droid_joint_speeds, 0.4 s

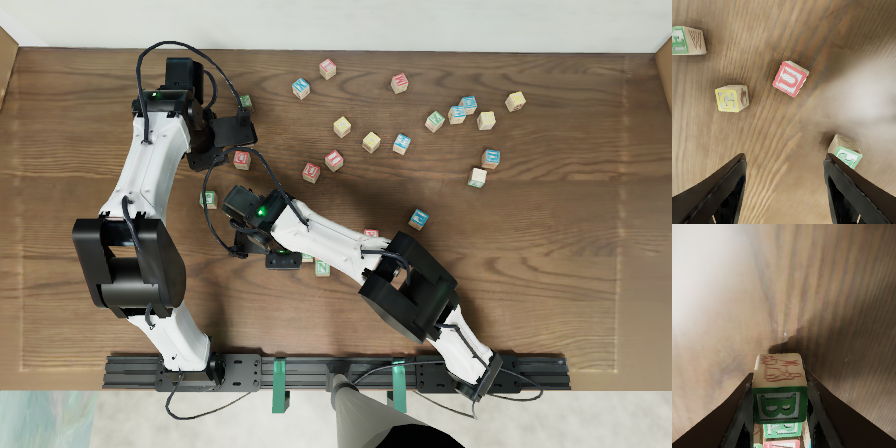R joints 56 127 99 -60 0 -34, 238 108 35, 1 1 -100, 100 0 1, 30. L joints 0 111 93 -58 1 73, 426 254 124, 24 0 -97, -93 -30 -23, 52. Camera 29 18 909, 30 -1 -95, 1 -100 1

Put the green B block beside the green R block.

[0.00, 0.01, 0.01, -0.01, 0.00, 0.00, 0.83, 0.00, 0.00, 0.00, 0.00, 0.00, 0.00, 0.48]
